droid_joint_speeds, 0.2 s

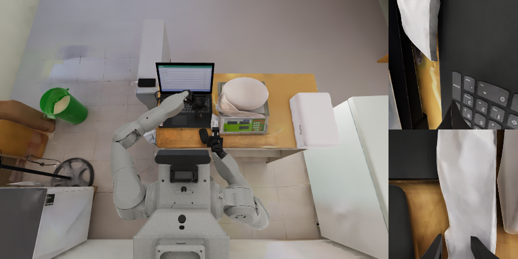R joints 21 -29 19 134 -57 -48 -54, 392 -166 98, 66 3 -75, 2 -100 -2, 24. L joints 53 25 -68 -86 -33 -37 53, 584 -113 140, 0 -61 -80, 0 80 -61, 0. Camera 46 -36 1338, 30 0 -95, 1 -100 0

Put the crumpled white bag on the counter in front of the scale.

[0.02, -0.01, -0.01, 0.01, 0.00, 0.02, 0.01, 0.81, 0.00, 0.00, 0.00, 0.00, 0.00, 0.00, 0.00, 1.00]
